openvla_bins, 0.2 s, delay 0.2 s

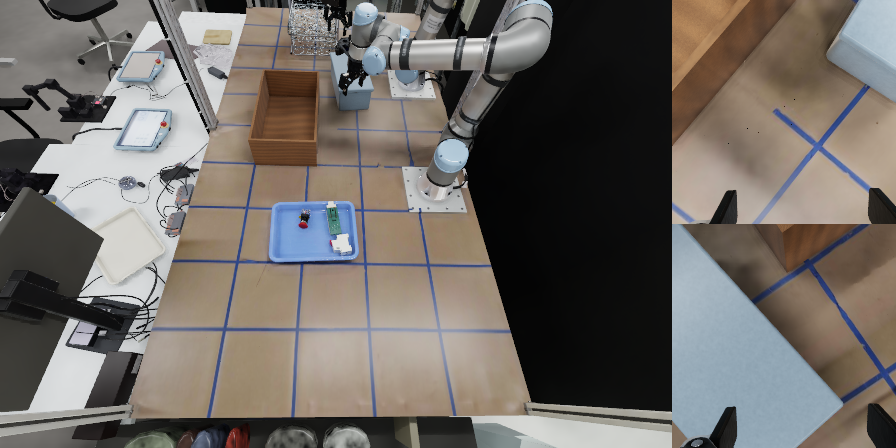R 3 -945 1421, -9 64 77, -84 -46 29, 88. L 70 -568 1214, -9 38 92, 76 -57 30, 88. Camera 999, 4 -50 -86

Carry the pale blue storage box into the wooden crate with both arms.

130 126 134 127 123 120 255 130 123 136 129 132 136 255
